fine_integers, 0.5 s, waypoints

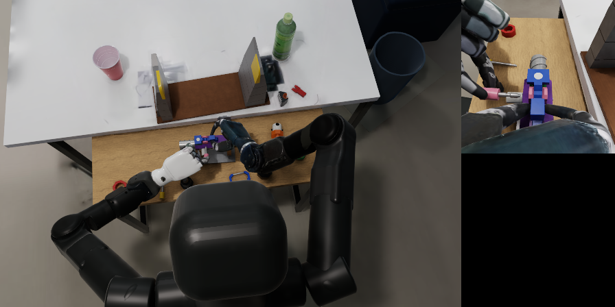R 449 17 99, 3 83 -56, 100 -1 4, 12, tips -19 99 155, -24 137 168, -25 101 110, -42 106 103, -57 111 98. L 388 38 88, 46 -63 -62, -8 -73 68, 13, tips 7 97 163, 3 128 176, 26 102 112, 42 102 104, 58 110 101. Camera 7 -12 1219, 32 -2 -95, -11 -99 -1
44898,1661,9893,-16353,-16555,-9062,1236,-1937,9917,15531,-2447,13706,16826,-2484,10067,10963,-4171,10564,10304,-5716,11128,9794,38831,3759,8795,23107,1313,6026,1305,652,9735,16320,327,12784,17593,2595,10190,11215,4206,10245,10357,5781,10957,10103

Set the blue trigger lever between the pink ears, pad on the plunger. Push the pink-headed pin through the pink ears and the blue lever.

44919,1787,10063,-16439,-16555,-9035,0,-1938,9899,15538,-2447,13702,16824,-2485,10067,10963,-4171,10564,10304,-5716,11128,9794,39291,3769,9054,23026,1290,6362,0,653,9716,16327,328,12784,17593,2594,10191,11214,4206,10245,10357,5781,10957,10103
